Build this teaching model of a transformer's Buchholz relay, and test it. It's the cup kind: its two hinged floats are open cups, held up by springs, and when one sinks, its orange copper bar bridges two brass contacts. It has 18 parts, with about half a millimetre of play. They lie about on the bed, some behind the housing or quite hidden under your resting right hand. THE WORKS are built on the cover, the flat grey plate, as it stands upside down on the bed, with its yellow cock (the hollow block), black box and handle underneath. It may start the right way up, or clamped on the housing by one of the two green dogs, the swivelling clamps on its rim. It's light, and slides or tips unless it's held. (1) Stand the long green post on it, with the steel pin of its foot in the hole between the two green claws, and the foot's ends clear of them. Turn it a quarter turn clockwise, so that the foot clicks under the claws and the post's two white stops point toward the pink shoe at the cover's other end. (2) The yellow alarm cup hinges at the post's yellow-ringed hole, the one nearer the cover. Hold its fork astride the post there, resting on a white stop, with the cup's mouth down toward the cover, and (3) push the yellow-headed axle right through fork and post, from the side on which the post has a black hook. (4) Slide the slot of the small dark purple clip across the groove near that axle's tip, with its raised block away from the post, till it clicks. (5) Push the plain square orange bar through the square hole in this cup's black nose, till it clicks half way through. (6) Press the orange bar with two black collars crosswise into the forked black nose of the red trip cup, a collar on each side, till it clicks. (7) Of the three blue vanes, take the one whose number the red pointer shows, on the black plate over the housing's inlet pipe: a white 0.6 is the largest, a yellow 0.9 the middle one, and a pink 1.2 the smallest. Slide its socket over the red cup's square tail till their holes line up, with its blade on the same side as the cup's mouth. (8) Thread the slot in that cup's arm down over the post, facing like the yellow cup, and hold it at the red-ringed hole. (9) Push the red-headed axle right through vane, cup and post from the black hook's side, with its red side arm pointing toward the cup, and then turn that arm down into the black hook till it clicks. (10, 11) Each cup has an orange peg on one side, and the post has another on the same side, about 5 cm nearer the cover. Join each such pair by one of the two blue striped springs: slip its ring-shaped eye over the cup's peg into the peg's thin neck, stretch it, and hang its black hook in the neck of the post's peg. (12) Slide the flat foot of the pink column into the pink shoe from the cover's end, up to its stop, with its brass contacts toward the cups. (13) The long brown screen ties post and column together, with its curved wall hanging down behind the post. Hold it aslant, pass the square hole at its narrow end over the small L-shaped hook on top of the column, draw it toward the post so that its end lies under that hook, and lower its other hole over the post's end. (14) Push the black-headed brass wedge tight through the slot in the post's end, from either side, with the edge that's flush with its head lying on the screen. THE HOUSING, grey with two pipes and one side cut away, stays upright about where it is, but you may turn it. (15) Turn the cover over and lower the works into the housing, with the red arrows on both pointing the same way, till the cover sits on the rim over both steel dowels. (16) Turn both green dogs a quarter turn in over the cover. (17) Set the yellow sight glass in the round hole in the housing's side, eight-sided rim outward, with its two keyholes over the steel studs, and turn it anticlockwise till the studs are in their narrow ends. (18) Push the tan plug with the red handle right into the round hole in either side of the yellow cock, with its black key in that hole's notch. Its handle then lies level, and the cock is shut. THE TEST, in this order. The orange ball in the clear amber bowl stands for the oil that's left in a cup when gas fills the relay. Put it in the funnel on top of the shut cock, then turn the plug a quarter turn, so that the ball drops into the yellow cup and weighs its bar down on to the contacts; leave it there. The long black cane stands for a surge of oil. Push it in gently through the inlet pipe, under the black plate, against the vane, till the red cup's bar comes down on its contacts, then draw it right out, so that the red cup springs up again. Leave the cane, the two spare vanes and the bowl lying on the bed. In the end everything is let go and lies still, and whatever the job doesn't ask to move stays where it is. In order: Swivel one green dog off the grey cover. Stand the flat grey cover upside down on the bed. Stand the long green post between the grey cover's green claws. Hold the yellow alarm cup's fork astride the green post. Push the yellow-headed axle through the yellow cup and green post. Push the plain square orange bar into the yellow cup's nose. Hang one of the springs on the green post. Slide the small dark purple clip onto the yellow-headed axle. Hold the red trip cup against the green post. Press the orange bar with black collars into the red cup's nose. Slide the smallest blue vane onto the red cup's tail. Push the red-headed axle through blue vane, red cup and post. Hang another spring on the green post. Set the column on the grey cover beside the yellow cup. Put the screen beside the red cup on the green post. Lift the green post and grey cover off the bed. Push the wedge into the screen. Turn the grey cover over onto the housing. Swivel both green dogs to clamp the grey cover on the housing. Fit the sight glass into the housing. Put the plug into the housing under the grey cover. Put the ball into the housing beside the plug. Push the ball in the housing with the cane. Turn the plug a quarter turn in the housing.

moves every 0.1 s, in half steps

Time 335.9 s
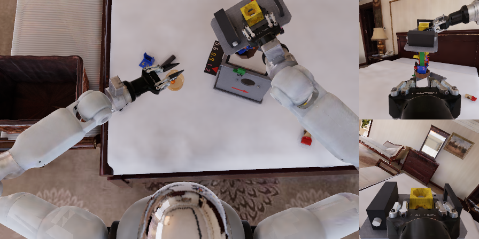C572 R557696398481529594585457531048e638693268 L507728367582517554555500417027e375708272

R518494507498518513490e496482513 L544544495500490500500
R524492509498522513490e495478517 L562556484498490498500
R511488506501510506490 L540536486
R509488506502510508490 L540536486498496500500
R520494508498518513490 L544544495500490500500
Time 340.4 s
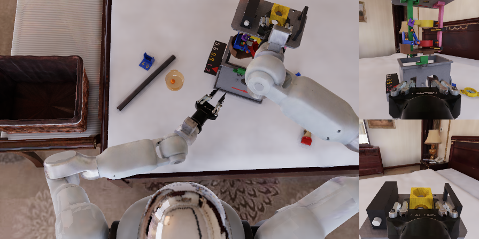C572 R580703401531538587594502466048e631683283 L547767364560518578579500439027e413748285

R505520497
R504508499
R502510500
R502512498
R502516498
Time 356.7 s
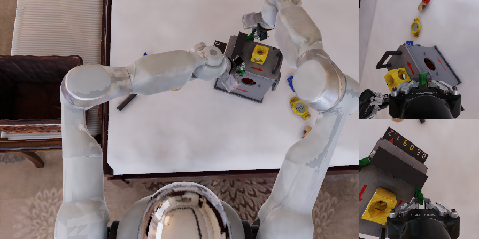C572 R577763419501595532479469593013e584654314 L562761381552578535434562459015e446672324

R497500496498466492490 L499502504521530512490e500502500
R497500496498466490490 L498502502521530514490e498508500
R497500496500466490490 L498502502519530513490
R497500496500466490490 L498502502519530513490
R497500496500466490490 L498504502519530513490
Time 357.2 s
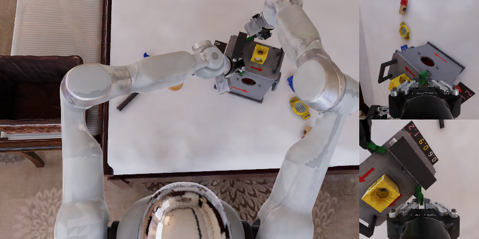C572 R577763419500595533449472582012e584653314 L562761381553578534420559490014e446671324

R499502496498466488490 L500504502521532514490e500508502
R499502494498466488490e506502499 L500504502521532514490e496516503
R499502496500466488490e512502498 L500504500517528513490
R497502495500468492490 L500506500519530513490
R497502495502468489490 L500506500519532513490e500506500
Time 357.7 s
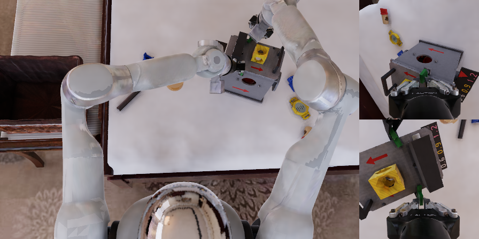C572 R577763419501594533426479564011e584653314 L562761382553578533415549521013e447670324

R497502495504468487490 L498506498519530515490e496512503
R497502495504468487490 L497506496510516508490
R497502495504468487491e515496493 L497506496
R497502495504468487491e519498492 L497506496
R497502495504468489504 L497506496e490526502
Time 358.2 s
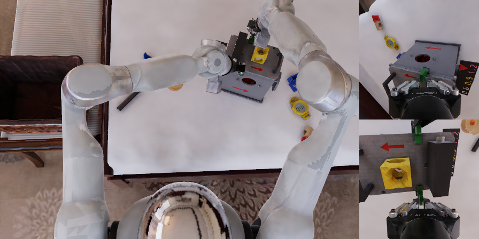C572 R578763419503592538407489535009e586651312 L562760383553578533416541536012e446672324

R497502495501482494500 L497506496e490526502
R497502495 L499506496
R499502494 L497506496
R499502494 L497506496
R499502494 L497506496
R499502494 L497506496
R499502494 L497506496
R499502494 L497506496
R499502496 L498506498
R499502496 L498506498
R499502496 L498506498
R499502496 L498506498
R499502496 L500506498
R499502496498500500514 L498506498500500500514
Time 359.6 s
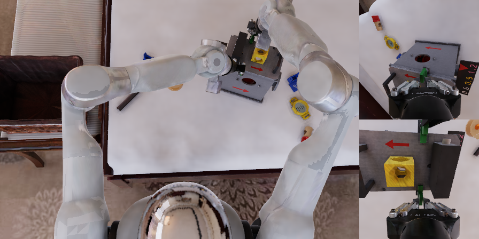C572 R578763419503592538405490530011e586651312 L562761383553578533417542536012e445675324

R499502496498500500513 L498506498500500500511
R500500500500500500510 L500506498500500500509
L502494502
L503492504
L503492504
L503492504
L503492504
L503492504
L503492505
L503492505
R501478494 L503492504
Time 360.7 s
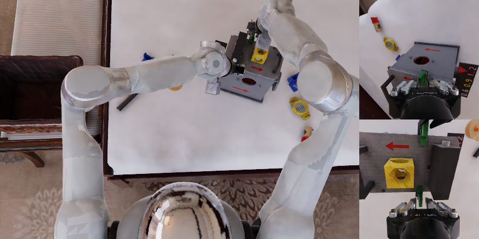C572 R577763418503593538405490530021e586650311 L561762382553578532416541536021e445675324

R501456484 L503492504
R502436477 L503492504
R501438475 L503492504e494518501
R502452479 L503492504e494522501
R503462483e520478476 L504500497
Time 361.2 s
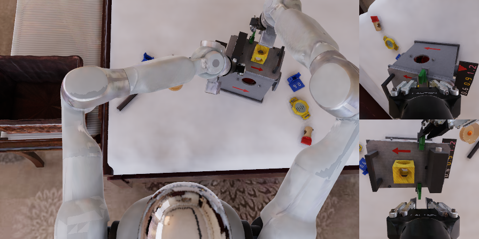C572 R577750414503592538405491530021e588641306 L561761383553578533416541536021e444678325

R503468483e520482480
R497470486
R498474488
R500480490 Le496520501
R500484492 Le494524501
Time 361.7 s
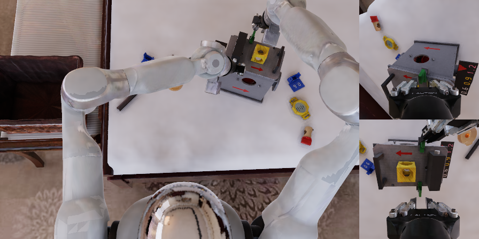C572 R577744411503592538405490530021e591638302 L561761383553578533416541536021e444679325

R500486492
R500486492
R500486492
R501490494
R503496495 Le498514500
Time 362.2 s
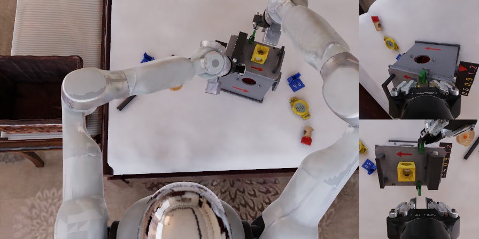C572 R577741410503592538405490530021e591636301 L562761383553578533416541536021e443681325

R504500497 Le498514500
R504500497
hold
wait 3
R545494510507508493500e505498495
R651472529519528474500e514494487
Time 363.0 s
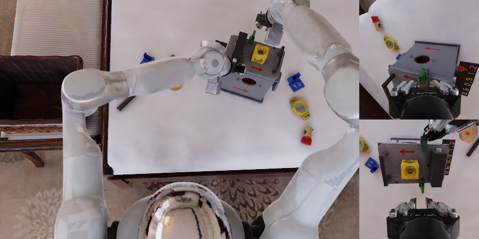C572 R584740412509591541406494535021e592636300 L562761382553578533417542536021e443683325

R766438535530548455500e522490479
R823404516536558446500e528488474
R702432501522536465500e517492482
R662438482517530472500e513494485
R633440484515526475500e510494490
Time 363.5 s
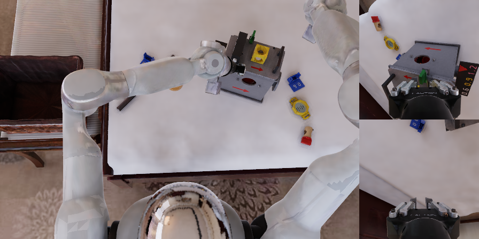C572 R640722414554569548426511566021e596634296 L562761382553578533417542536021e443683325

R587462485509516486500e508496490
R518490497
R498500500
hold
hold
R495534497498500502500e505512507
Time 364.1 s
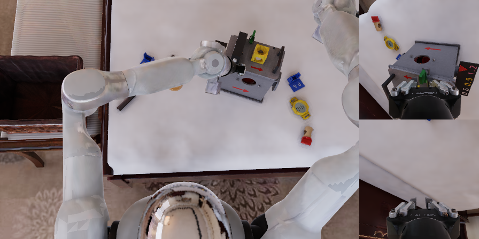C572 R647720412558566547430512570021e598635295 L562761382553578533417542536021e443683325

R484618481498506513500e526542517
R469724447494514524500e550584527
R459802398488522533500e569618527
R468704421490514522500e546580515
R469700396490520522500e548588505
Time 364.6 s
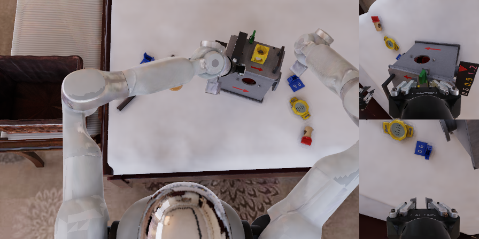C572 R641767398551577538438502579021e609653299 L562761382553578533417542536021e443683325

R463718365494532524500e560608494
R473682375487522519500e546586495
R474646379489520514500e538574486
R478620388496526513500e539570480
R480616380490522512500e533562481
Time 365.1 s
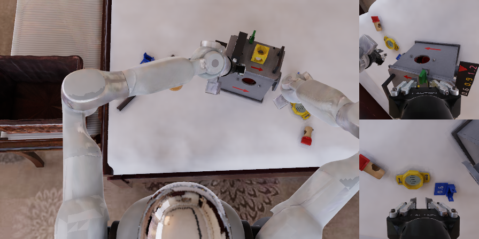C572 R636806368547585522458500591021e619671296 L562761382553578533417542536021e443683325

R490550447495510505500e515528491
R493510493
R496500503
hold
hold
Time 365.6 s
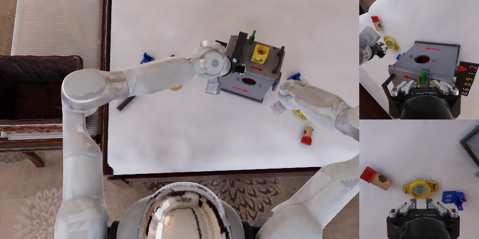C572 R635809364546586520460500592021e621674295 L562761382553578533417542536021e442683325

R500500500500500500540 L486478493
R500500500500498500540 L472456483
R500500500500500500540 L467466490500494490500
R500500500500500500528 L471490498500490480500
R498500500500500500517 L465524501497486472500e425564482
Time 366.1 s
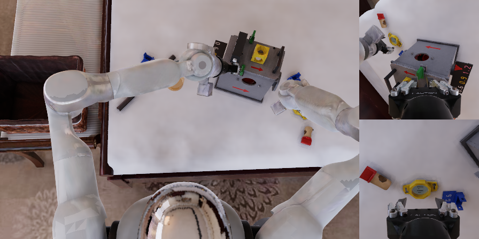C572 R635809364546586520460500592074e621674295 L555757381559573536419549532021e431684323

R498500500500500500508 L468534502498482468500e426580478
L468544502495480466500
L471542500495482466500
L466542505497482466500
L466542505498482468500
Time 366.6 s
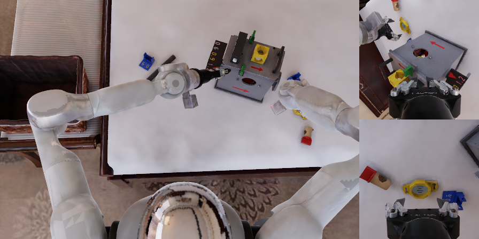C572 R635809364547586520460500592079e621674295 L548765383571553546434573519021e416702315

L464544503496482468500
L466540505497482466500
L465544507497480466500
L465546507496480468500
L465546509496480468500
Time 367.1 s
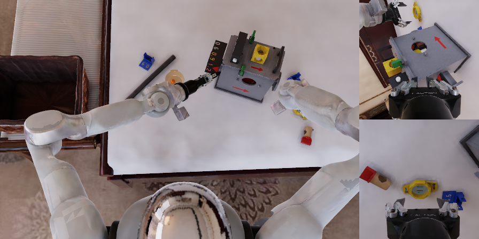C572 R635809364547586520460500592079e621674295 L541774385576531557457590509021e408718306

L463544509498480468500e490578451
L461546510498480468500e496578450
L461548510495480466500
L475534507496488480500
L481530506497490484500
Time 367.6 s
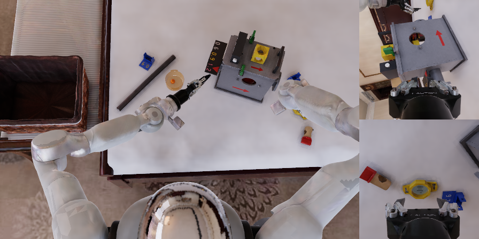C572 R635809364547586520460500592079e621674295 L534783386573513567480598503021e408733296

L482516510500488480500
L477530507498488482500
L484522503498492490500
L489514504498494490500
L491510506500494488500
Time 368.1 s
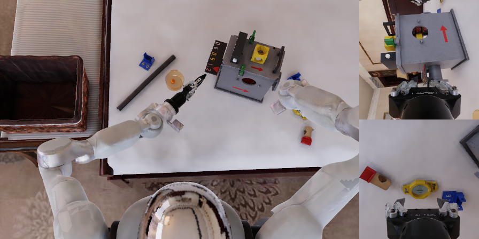C572 R635809364547586520460500592079e621674295 L531786387569504572493600502021e410740292

L489516504500494490500
L489516504500492490500
L489514504498492490500
L490516502498494490500
L491508504501496494500
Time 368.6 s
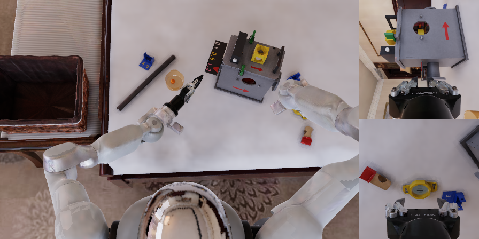C572 R635809364547586520460500592079e621674295 L528789388565498576502600501021e413744289

L496506503
hold
hold
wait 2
R506522501 L511500514500500500494
R511540502 L519500525500500500494
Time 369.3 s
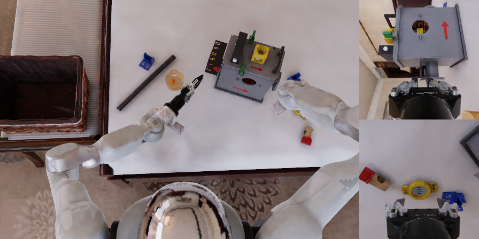C572 R635811364546586520460500592079e620676296 L530790389565498576502600501019e414745289

R510534500 L518498521
R509528502 L514498518
R507526507 L514500518
R509526502 L514496518
R506514501 L507498513
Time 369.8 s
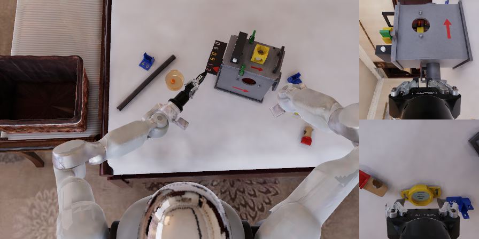C572 R637818365547586520460501592079e619681298 L533790393565498576502600501016e419745292

R505512503 L506498511
R505512507 L508498511
R507514505 L511496512
R507512505 L508498511
R507512505 L506498511
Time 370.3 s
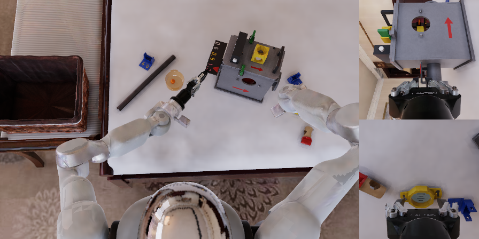C572 R639821365547586520460501592079e618683299 L535790396565498576502600501016e421746293

R507512505 L508500511
R505508503500500500460 L506498509500500500484
R502504502498500500460 L503498504500500500484
R500500502500500500460 L498498502500500500491
R500500502500500500460
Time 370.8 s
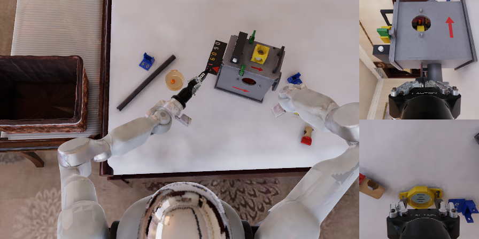C572 R639822366547586519461501592064e618684299 L536789397565497576502600501004e423746294

R500500500500500500460
R500500500500500500460
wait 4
R500474500500502502490
R498446500503504504490
R495450507511512512490
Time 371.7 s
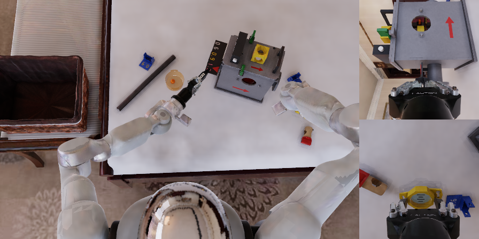C572 R638817366545587519463499593064e620681297 L536789397565498576502600501004e422746294

R491472506516518519490
R489488504517524523490
R487490505517526525490
R485492507519524525490
R484494501519526525490
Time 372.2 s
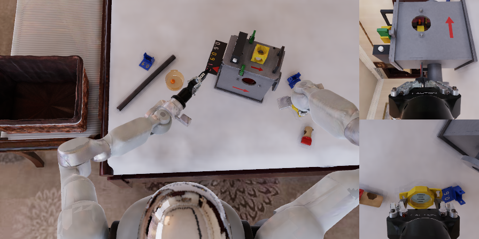C572 R634814367531592525485479597064e628680287 L536789397565498576502600501004e422746294

R481494498519526523490
R479494498519526523490
R477494496519526523490
R477494496519526523490
R474494493519528523490
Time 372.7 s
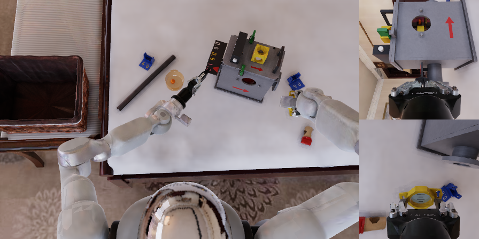C572 R628812367519592534514463592064e634683276 L536789397565498576502600501004e422746294

R472494491518528521490
R469492490518526519490
R467492490520526520490
R465492489520528520490
R464494485518528519490
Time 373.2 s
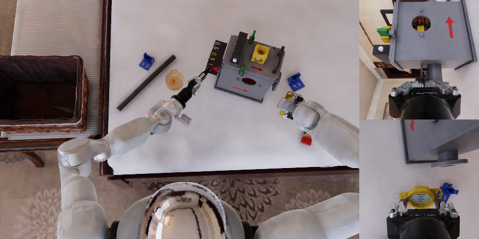C572 R619810366513588547544453577064e639686266 L536789397565498576502600501004e422746294

R459492488518528519490
R461492487520528518490
R459490488520526518490
R457490488518526519490e502502491
R456488492518526521490e500502498
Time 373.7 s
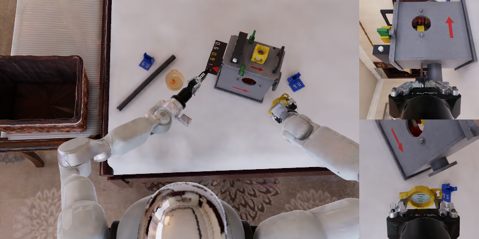C572 R609807364512580558569451553064e640689262 L536789397565498576502600501004e422746294

R456488494518524519490
R456488496518524521490
R455488499519526523490
R455486501519526523490
R455486501517524523490
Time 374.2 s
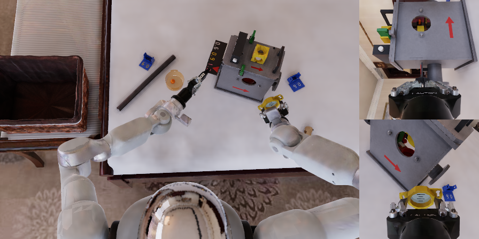C572 R599803364512572568588460526064e640692263 L536789397565498576502600501004e422746294

R458486502517522523490
R458486506517522525490
R459486508515524526490
R461484510515524526490
R458482512518522527490
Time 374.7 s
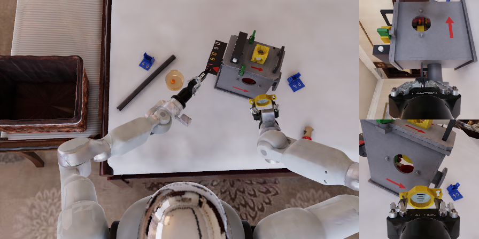C572 R590798366512564576598479501064e638696266 L536789397565498576502600501004e422746294

R462484512516520527490
R462486514516520527490
R464482515516522529490
R464484513516520529490
R467484517516518529490
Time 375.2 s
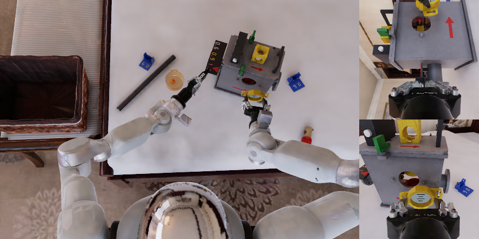C572 R581794370512555583598507482064e636701270 L536789397565498576502600501004e422746294

R468486514514516528490
R474486515511514522490
R480490512510512518490
R489494508506506511490
R493498505504506507490
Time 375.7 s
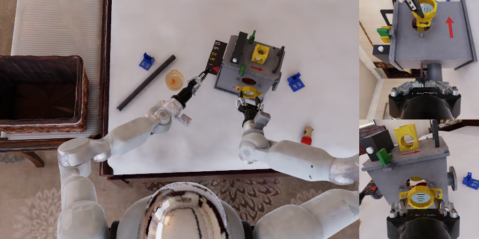C572 R575791373511551586593525474064e634705272 L536789397565498576502600501004e422746294

R494492509506506509490
R489492508506506511490
R493494507506508511490e498524490
R489494508506508511490e498528488
R493498505504506509490
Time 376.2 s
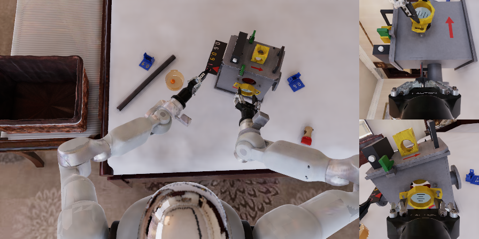C572 R572789374511547587589534470064e633709272 L536789397565498576502600501004e422746294

R498500502501502506490
R503498504
R507498503
R506498501
R506498501
R508498500
R506498501
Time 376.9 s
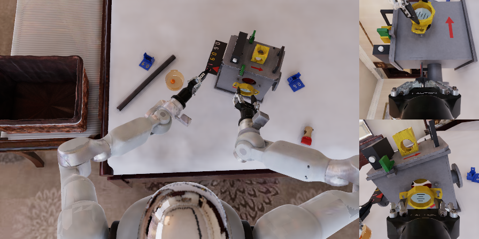C572 R572789375510547587588536470064e633710271 L536789397565498576502600501004e422746294

R506498501
R504498501
R504498501
R504498501
R504498501
R504498501
R504498501
R504498501
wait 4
R503500505
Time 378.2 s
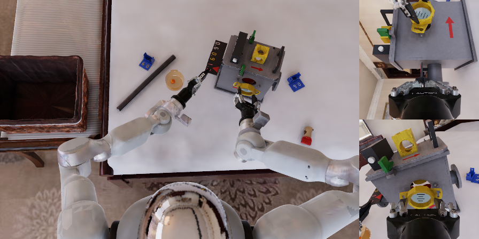C572 R572789375510547588588536470064e633710271 L536789397565498576502600501004e422746294

R504500511
R505500513
R503500514500500498490
R501502514e496518493
R501502514e498520490
